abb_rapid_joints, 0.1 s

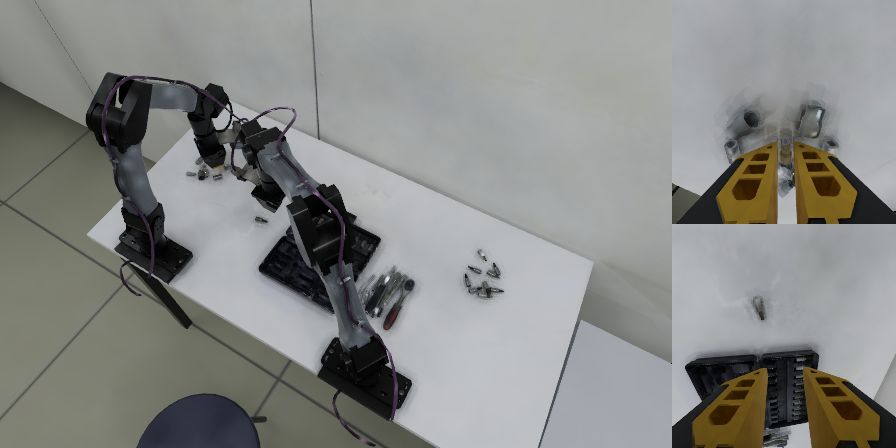R joints 60 125 112 -70 4 -31, 238 77 109, 13 7 -99, 99 1 13, 31. L joints 9 104 61 -47 1 42, 300 351 19, 0 -2 -100, -56 -83 2, 11. Camera -239 -376 1035, 45 27 -85, 51 -86 0
T_ROB_R: MoveAbsJ [59.9,125.4,112.3,-69.8,4.3,-31.1], vmax, fine, tool0;
T_ROB_R: g_MoveTo 30.8;
T_ROB_L: MoveAbsJ [8.6,104.2,61.0,-47.2,1.3,42.4], vmax, fine, tool0;
T_ROB_L: g_MoveTo 10.6;

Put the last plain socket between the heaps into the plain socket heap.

T_ROB_R: MoveAbsJ [64.0,131.0,119.3,-68.7,2.1,-33.6], vmax, fine, tool0;
T_ROB_R: g_MoveTo 31.1;
T_ROB_L: MoveAbsJ [9.0,105.7,60.5,-45.0,0.0,43.6], vmax, fine, tool0;
T_ROB_L: g_MoveTo 0.0;
